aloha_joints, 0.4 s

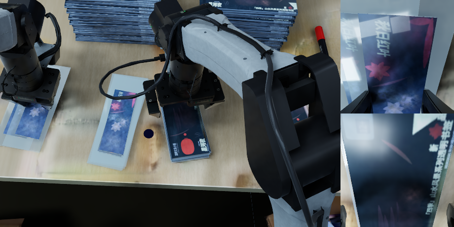R joints 26 124 94 -61 0 13, 365 -51 37, 0 -1 -100, 24 -97 1, 97. L joints 0 117 80 -53 -3 6, 368 243 19, -1 6 -100, -9 -99 -6, 48. Camera -1 -7 714, 46 -3 -89, 3 -100 5
[0.008, 2.045, 1.389, -0.925, -0.060, 0.101, 0.48, 0.461, 2.156, 1.632, -1.057, 0.006, 0.219, 0.99]

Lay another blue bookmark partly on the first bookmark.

[0.008, 2.045, 1.389, -0.925, -0.060, 0.101, 0.63, 0.462, 2.156, 1.632, -1.057, 0.006, 0.220, 0.71]
